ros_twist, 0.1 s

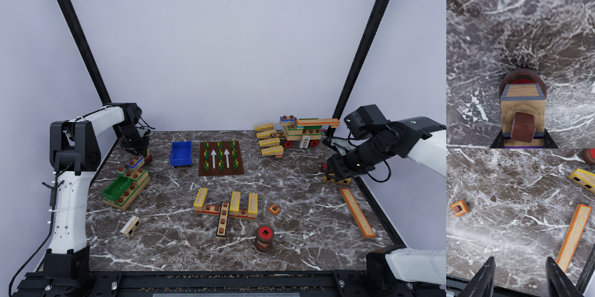R 242 -328 200, 40 11 -91, 27 -96 0, 43. L 493 374 58, 14 -2 -99, -12 -99 0, 31. Camera -179 3 660, 76 1 -65, 0 -100 -1

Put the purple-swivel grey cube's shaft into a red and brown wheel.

right_twist: {linear: {x: 0.000, y: 0.000, z: 0.000}, angular: {x: 0.00, y: 0.00, z: 0.00}}
right_gripper: {position: 0.044}
left_twist: {linear: {x: 0.004, y: -0.006, z: 0.004}, angular: {x: 0.00, y: -0.04, z: 0.15}}
left_gripper: {position: 0.000}
